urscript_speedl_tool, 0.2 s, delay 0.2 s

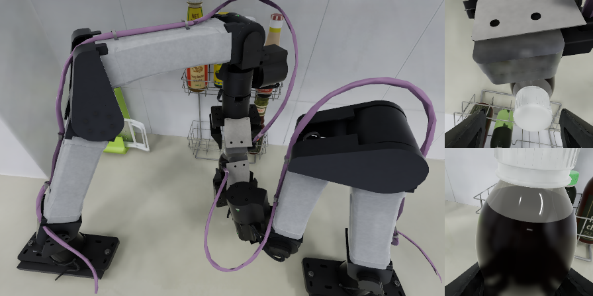R 29 450 385, -24 14 96, 97 -2 24, 48. L 40 356 394, 3 100 1, -99 3 -10, 59. Camera 548, 2 69 73, 100 -4 0

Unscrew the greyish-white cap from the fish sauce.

speedl(in_tool([0.000, 0.000, 0.000, 0.00, 0.00, 0.00]), a=5) # right
rq_move(166) # right
speedl(in_tool([0.000, 0.000, -0.003, 0.03, -0.02, 0.00]), a=5) # left
rq_move(90) # left
